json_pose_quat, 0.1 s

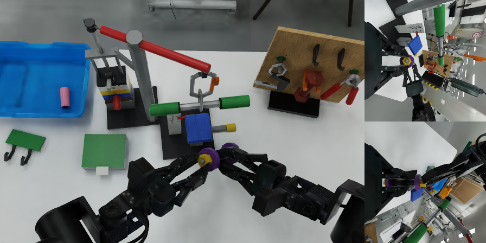R 388 -79 140, 51 74 -44, 79 -20 58, 19. L 358 -25 188, 57 -72 -40, -68 -68 26, 28. Camera 171 15 1012, 33 0 -94, 1 -100 0
{"right": {"position": [0.388, -0.079, 0.140], "rotation": [0.073, -0.569, -0.629, -0.525], "gripper": 0.019}, "left": {"position": [0.358, -0.025, 0.188], "rotation": [0.306, 0.797, -0.253, 0.454], "gripper": 0.028}}

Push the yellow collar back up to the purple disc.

{"right": {"position": [0.385, -0.073, 0.143], "rotation": [0.080, -0.563, -0.629, -0.530], "gripper": 0.004}, "left": {"position": [0.358, -0.026, 0.183], "rotation": [0.304, 0.799, -0.254, 0.452], "gripper": 0.014}}
